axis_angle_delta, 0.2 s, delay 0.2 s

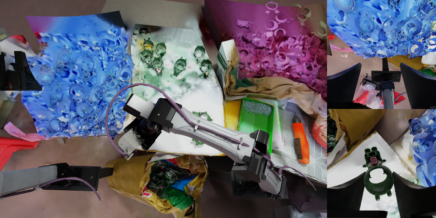R 186 96 107, -24 43 -87, 63 75 20, 58. L 276 448 311, 44 1 -90, 2 -100 0, 87. Camera 74 11 705, 34 1 -94, 3 -100 0

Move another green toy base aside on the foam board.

right position: 1.8 -2.7 2.5; rotation: -0.03 0.03 -1.00 4.2; gripper: 4.2
left position: 0.0 0.0 0.0; rotation: -0.21 -0.98 -0.06 0.1
